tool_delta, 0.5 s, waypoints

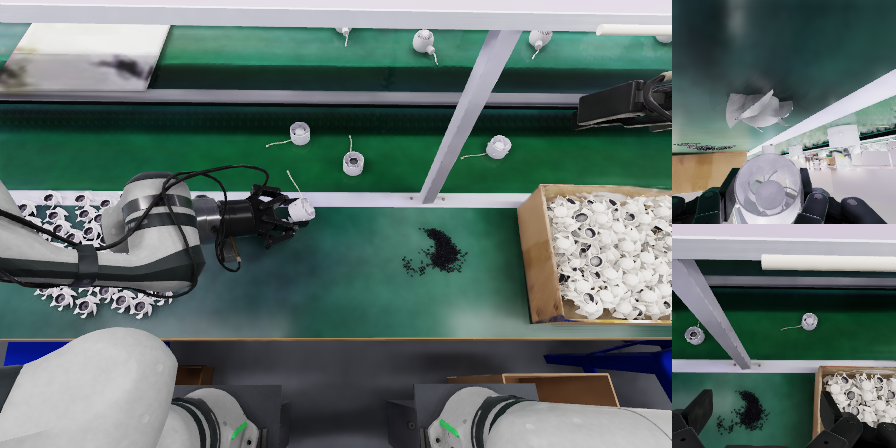R 330 304 278, 0 86 52, 100 1 -2, 89. L -65 662 339, 86 40 32, -31 -8 95, 53. Camera 720, 2 90 43, 100 -2 0

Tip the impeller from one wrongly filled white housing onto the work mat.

R500500500 L500499499500500500460
